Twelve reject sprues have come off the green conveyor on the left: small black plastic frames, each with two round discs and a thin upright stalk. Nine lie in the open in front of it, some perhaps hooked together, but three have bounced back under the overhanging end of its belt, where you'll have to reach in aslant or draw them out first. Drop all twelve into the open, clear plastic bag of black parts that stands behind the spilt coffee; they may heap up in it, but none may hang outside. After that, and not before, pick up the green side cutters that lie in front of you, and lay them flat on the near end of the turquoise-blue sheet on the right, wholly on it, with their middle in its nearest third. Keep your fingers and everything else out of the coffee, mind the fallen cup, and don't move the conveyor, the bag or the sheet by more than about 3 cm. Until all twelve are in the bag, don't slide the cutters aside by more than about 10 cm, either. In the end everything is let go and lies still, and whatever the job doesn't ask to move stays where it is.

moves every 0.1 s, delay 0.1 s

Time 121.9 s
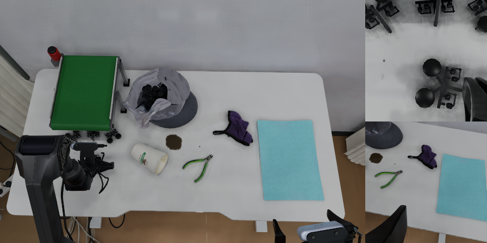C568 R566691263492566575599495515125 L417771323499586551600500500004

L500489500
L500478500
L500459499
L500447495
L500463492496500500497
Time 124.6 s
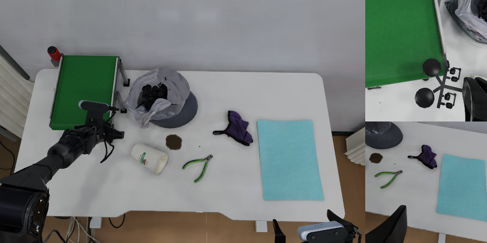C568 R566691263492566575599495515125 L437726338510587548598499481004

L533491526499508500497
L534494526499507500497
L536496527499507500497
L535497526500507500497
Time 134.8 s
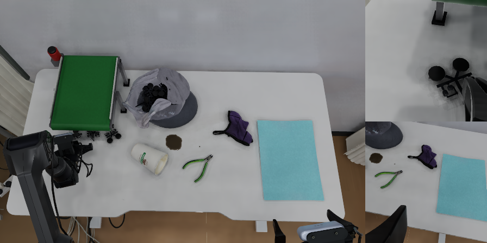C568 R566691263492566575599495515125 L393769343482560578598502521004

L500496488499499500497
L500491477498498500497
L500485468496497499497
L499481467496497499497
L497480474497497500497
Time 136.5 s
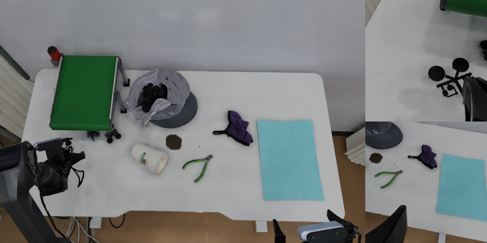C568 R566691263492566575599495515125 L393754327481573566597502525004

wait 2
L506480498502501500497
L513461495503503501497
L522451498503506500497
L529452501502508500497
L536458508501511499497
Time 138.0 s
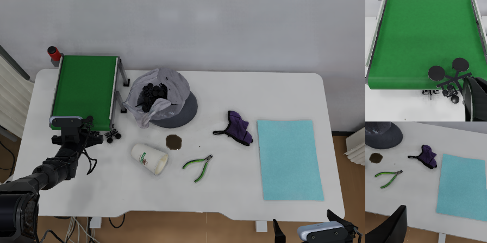C568 R566691263492566575599495515125 L419723338501566576600501497004

L535493527501509499497
L535496525501509499497
L536498525500508499497
L537500526501508499497
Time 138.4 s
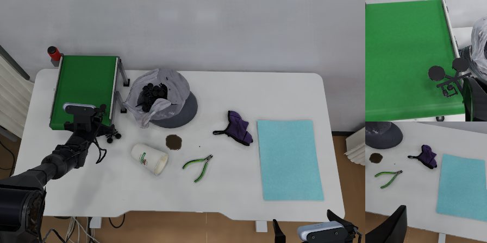C568 R566691263492566575599495515125 L430720346509563577599500488004

L536500525501508499497
L536502526501507499497
L537503527501507499497
L536504525501507499497
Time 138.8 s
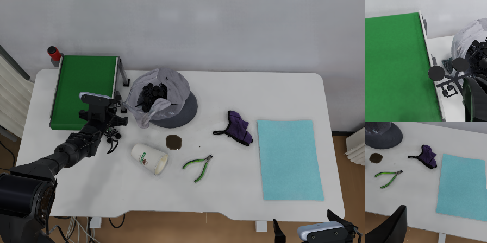C568 R566691263492566575599495515125 L441720354517561577598500479004

L537507524501507499497
L538509525501507499497
L536509524501506499497
L536513523500506499497
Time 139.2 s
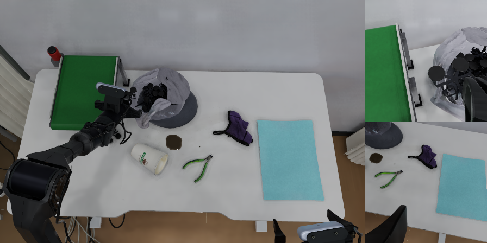C568 R566691263492566575599495515125 L452722362523559577596499472004

L537517522499506500497
L532517518499505500497
L527521514499504500497
L522524512499503500497
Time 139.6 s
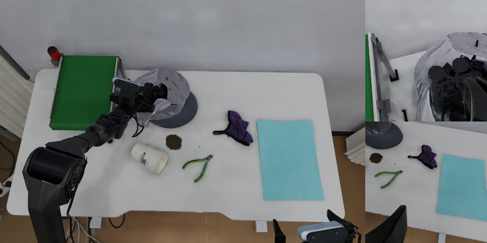C568 R566691263492566575599495515125 L462727369528559576594499467004

L516519509
L512515507
L510512506
L509507505502501499525
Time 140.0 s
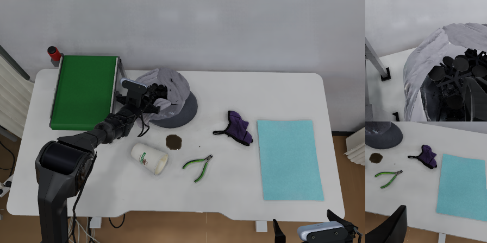C568 R566691263492566575599495515125 L466734370528561574594499465004

L507503504502501499525
L506499504501501499517
L506499503
L506499503
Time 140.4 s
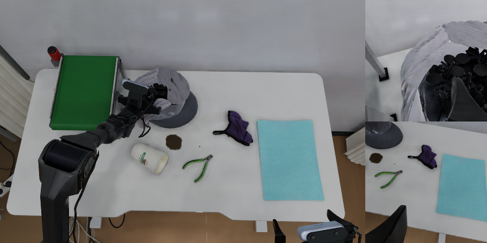C568 R566691263492566575599495515125 L466736371529560575594499465027

L506499503
L505500502
L504486501
L502473500
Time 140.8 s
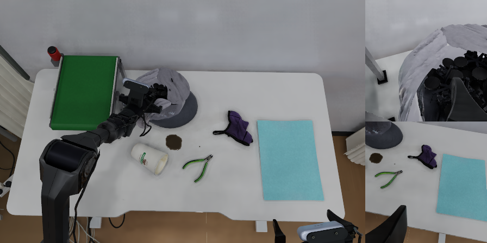C568 R566691263492566575599495515125 L467735372529559575594498465027

L501476500
L500482500
L500492499
L500497499
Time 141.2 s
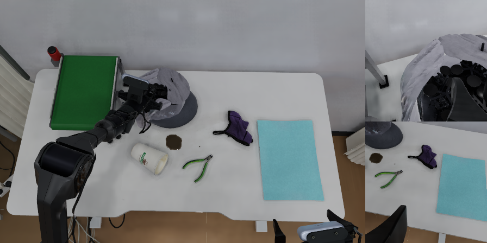C568 R566691263492566575599495515125 L468729372530559575593498465027

L500497499
L500497499
L500497499
L500497500
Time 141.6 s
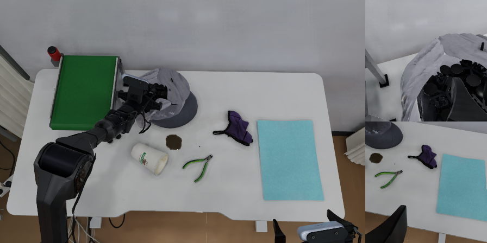C568 R566691263492566575599495515125 L468729372529560575593498465027

hold
hold
hold
hold
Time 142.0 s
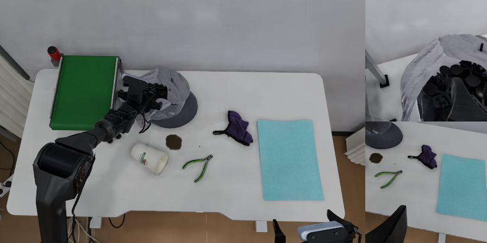C568 R566691263492566575599495515125 L468729372529560575593498464027

L489498490500498500500
L477495481500497501500
L469495475500496501500
L464498474501495501500
L461500474501494502500
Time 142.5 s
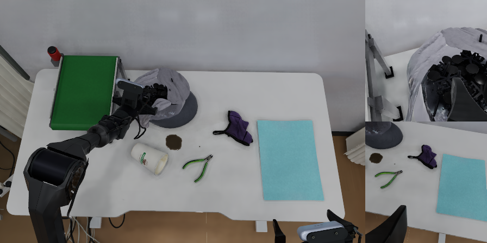C568 R566691263492566575599495515125 L462727365528561574594498466027

L462502473501495502500
L463505473501495502500
L462507474501494502500
L463507474501494502500
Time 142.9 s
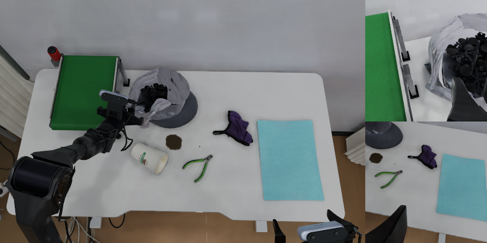C568 R566691263492566575599495515125 L450727356522561576596500472027

L464509474501493502500
L464511474501493502500
L464512474501493502500
L463514474500493502500
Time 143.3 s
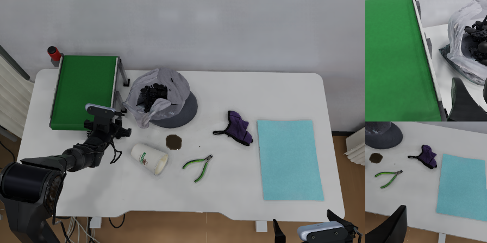C568 R566691263492566575599495515125 L440730348516562577598501478027

L464516475500493502500
L465517476500493502500
L466521477500494501500
L467527477500494501500
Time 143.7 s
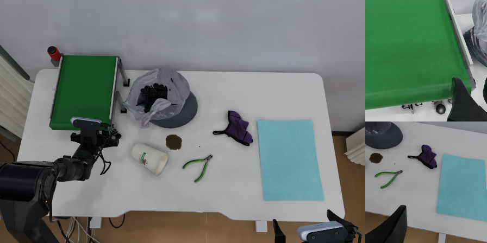C568 R566691263492566575599495515125 L428734340509562578599502487027

L469529477499495500500
L471533481499495500500
L473535484499496500500
L477535487499496499500
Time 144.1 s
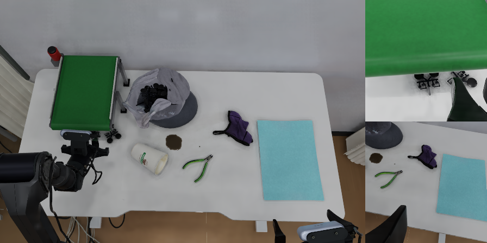C568 R566691263492566575599495515125 L418743335504562578600503492027

L484525489
L490522494
L493521499
L494521501
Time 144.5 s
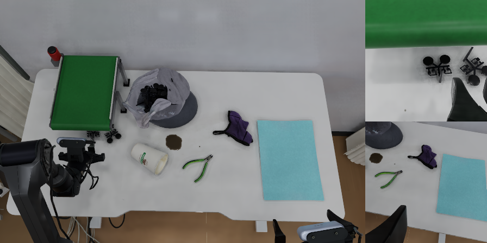C568 R566691263492566575599495515125 L413752332503563577600501495027

L494517503
L494514502
L494512502501501500500
L495511501
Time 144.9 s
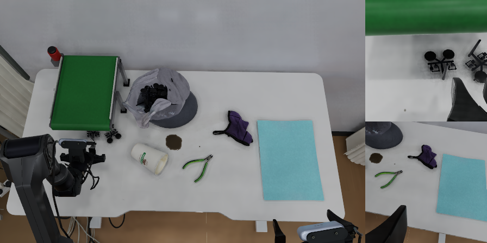C568 R566691263492566575599495515125 L413757333503564577600501495027

L495511501
L496511501
L496510501
L496506500
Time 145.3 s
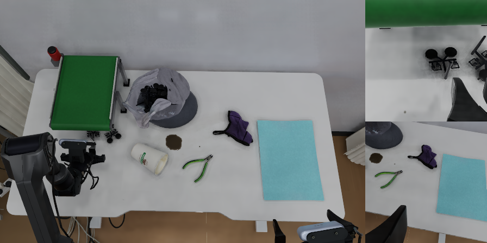C568 R566691263492566575599495515125 L412760334505563577600500494027

L497504499
L497503499
L497503498
L497502498
L497502498
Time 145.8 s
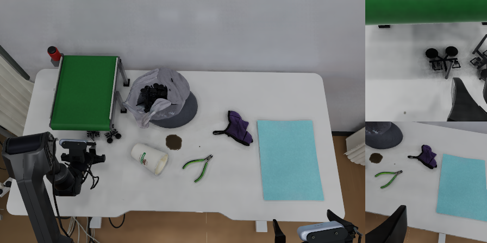C568 R566691263492566575599495515125 L412761334505563577600500494027

L498502499
L499502499
L499501499
hold
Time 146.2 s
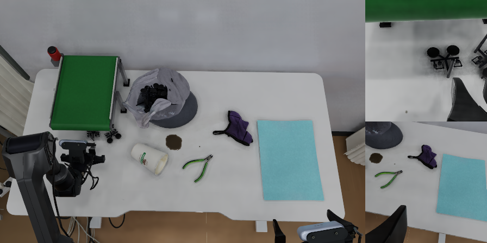C568 R566691263492566575599495515125 L411761334504563578600501494027

hold
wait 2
L498507512
L495515525500499500500
L495514524
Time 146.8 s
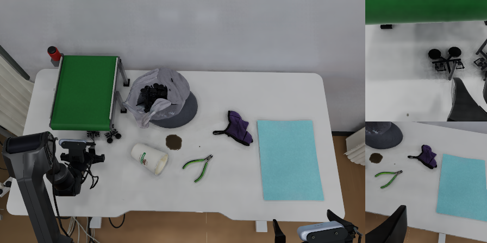C568 R566691263492566575599495515125 L411762336504562578600501494027

L497516519
L499517516
L500515514
L502513511
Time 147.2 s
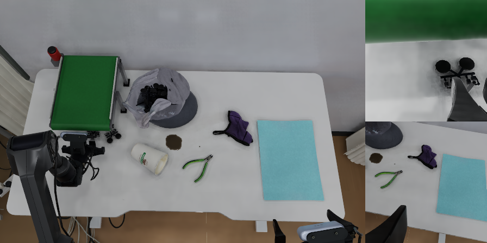C568 R566691263492566575599495515125 L409767344503561579600502494027

L502508506499499499488
L502505502499499499488
L501503500499499499493
L501502500
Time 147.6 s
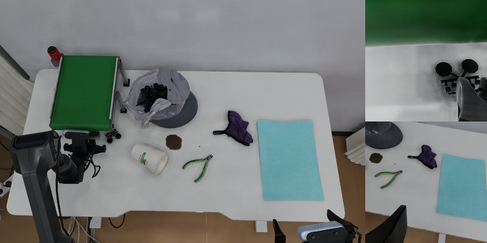C568 R566691263492566575599495515125 L409769346504562579600502494016

hold
hold
L500501500499499499484
L500501499499499500484
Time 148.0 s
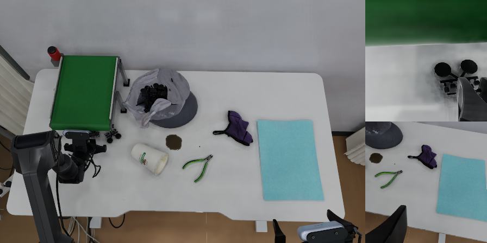C568 R566691263492566575599495515125 L410769346504562579600501494010

hold
hold
hold
L500497490
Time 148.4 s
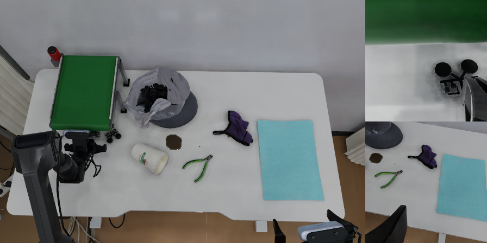C568 R566691263492566575599495515125 L410769346503562579600501495004

L499494481
L499490472498499500497
L499487468497499500497
L498480467495499500497
L497475467493499500497
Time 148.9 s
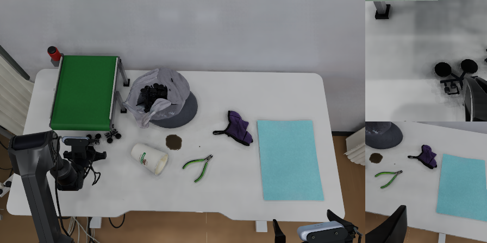C568 R566691263492566575599495515125 L410768337503566575600500496004

L497466473490500500497
L498461477486501500497
L500472485490501500497
L501487489494501500497
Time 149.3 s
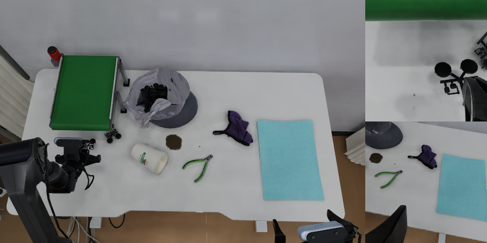C568 R566691263492566575599495515125 L409756330502573568600500497004

L501497492
L501499495
L501498497
L501498497
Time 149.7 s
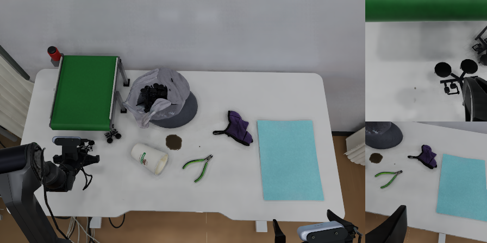C568 R566691263492566575599495515125 L409755328502576565600500497004

L500498498
L500499499
hold
hold
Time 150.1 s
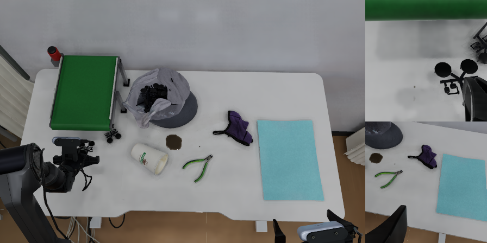C568 R566691263492566575599495515125 L409754328502576565600500496004

hold
L506480496502501501497
L511461493504501502497
L520451497505503503497
L527451503504505503497
L533458512504506502497
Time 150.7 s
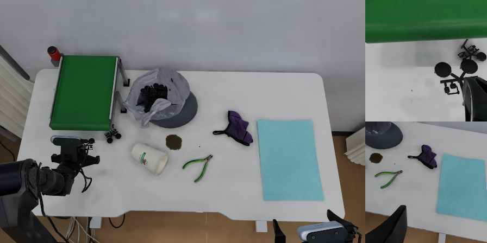C568 R566691263492566575599495515125 L413741326503573569600503493004

L536463519504508502497
L536471525504508502497
L534476529504508502497
L531481527504507501497
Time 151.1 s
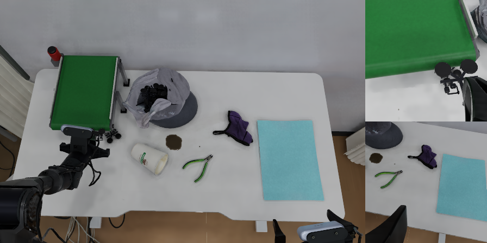C568 R566691263492566575599495515125 L425730331508570571599505484004

L531485528504507500497
L533486529504507499497
L532489528503507499497
L533493528503507499497
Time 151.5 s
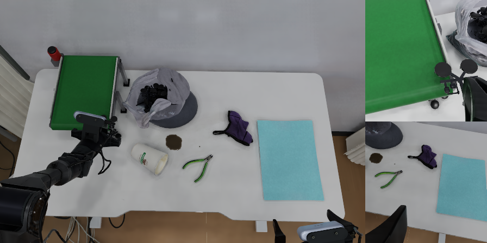C568 R566691263492566575599495515125 L435725340514566574597506476004

L534496529503507499497
L533497528503506499497
L534498528503506499497
L536500528503506499497
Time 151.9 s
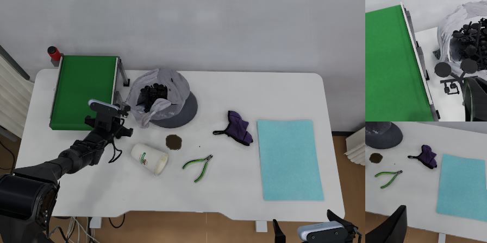C568 R566691263492566575599495515125 L445723348521563575595506469004

L535501527503506499497
L535504527503506499497
L536506527502506499497
L532506523502505499497
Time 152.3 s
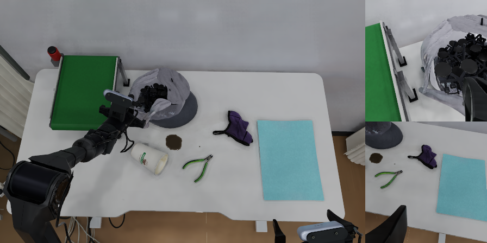C568 R566691263492566575599495515125 L456724357526560575593505463004

L531510521501505500497
L528513519500504500497
L523512514500503500497
L516513510
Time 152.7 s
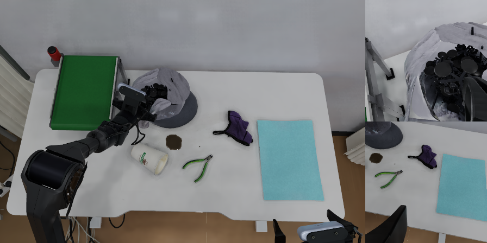C568 R566691263492566575599495515125 L465727363530560574591505459004

L512514507
L509510506
L508503505501501499525
L507501505502501499525
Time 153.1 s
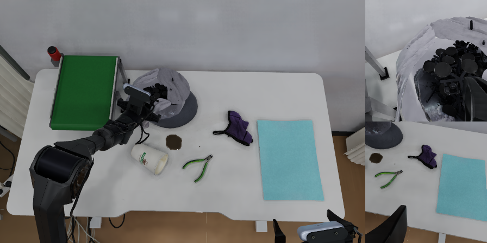C568 R566691263492566575599495515125 L467732363530561573591505458007

L507501505502501499517
L506498505
L506497505
L505497503
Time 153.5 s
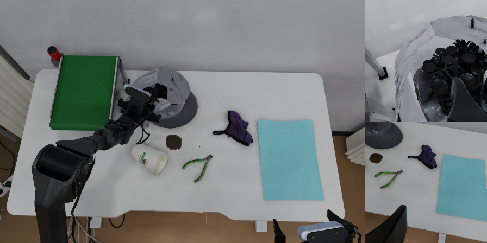C568 R566691263492566575599495515125 L467732364531561573591505458027

L504498502
L502487501
L501476501
L500479500
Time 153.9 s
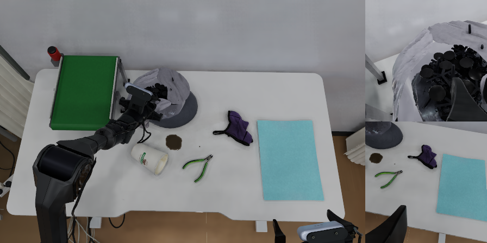C568 R566691263492566575599495515125 L469731365531559574590505458027

L499486499
L499494498
L499498498
L499498498
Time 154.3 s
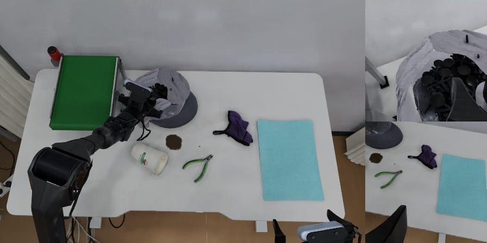C568 R566691263492566575599495515125 L469727365532559575590505458027

L499498498
L499498498
hold
hold
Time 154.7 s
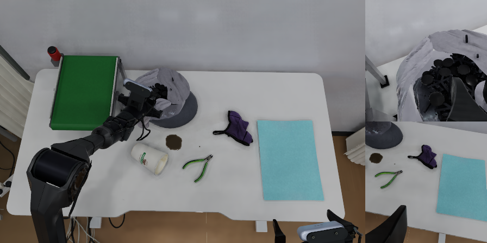C568 R566691263492566575599495515125 L469726365532559574590505458027

hold
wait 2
L490500488499499500509
L481498476498497500509
L476497472498496500500
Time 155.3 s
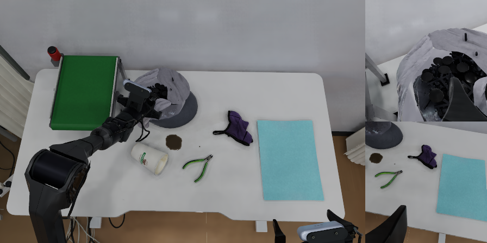C568 R566691263492566575599495515125 L468726362531560573590505458033

L472498473499495500500
L469501474500494500500
L469503475500494499500
L469507475500494499500
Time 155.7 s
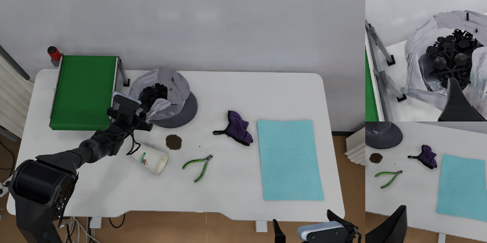C568 R566691263492566575599495515125 L460726352528563572592504461035

L469509475500493499500
L471510476500494499500
L471513477500493499500
L470516477500493499500
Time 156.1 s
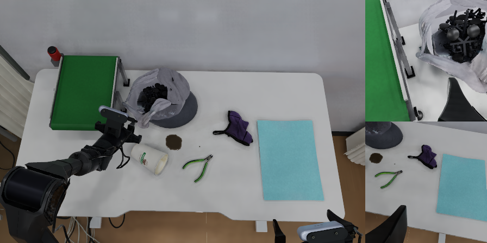C568 R566691263492566575599495515125 L450729343524564573594503467035

L471516479500493499500
L471519480500492499500
L472524481499492499500
L473526481499493500500
